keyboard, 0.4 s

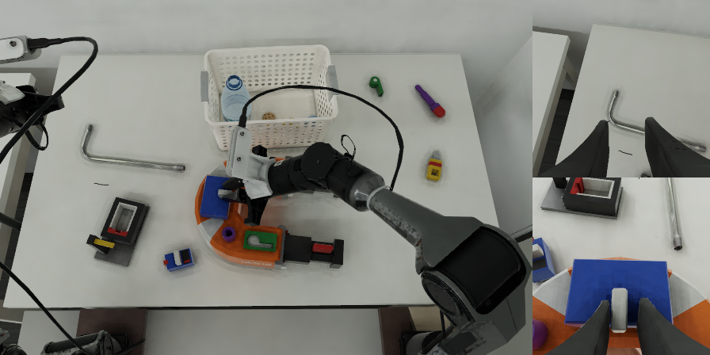R -58 738 278, -71 70 9, 11 -1 99, 18. L -357 552 352, -12 75 65, 98 0 18, 24. Camera 856, 1 92 39, 100 -1 0

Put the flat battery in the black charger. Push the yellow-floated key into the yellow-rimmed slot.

R> d25 r19 e3 l1 z26 L> d41 f49 s37 k7 q1 l2 z3
